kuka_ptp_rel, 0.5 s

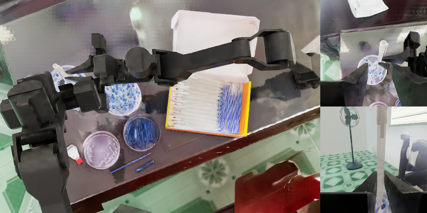R joints -10 126 91 35 0 0, 408 128 237, 63 78 -2, 78 -63 -1, 7. L joints 28 97 115 -64 0 0, 379 166 339, 60 -35 -72, -49 -87 1, 30. Camera 106 112 1130, 11 -10 -99, -68 -73 0

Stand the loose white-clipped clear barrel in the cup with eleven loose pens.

R: PTP_REL {A1 -0.24, A2 1.37, A3 1.68, A4 0.20, A5 -0.69, A6 -0.06}
R: GRIP(0.0)
L: PTP_REL {A1 -0.16, A2 2.20, A3 2.87, A4 -1.14, A5 -0.30, A6 0.04}
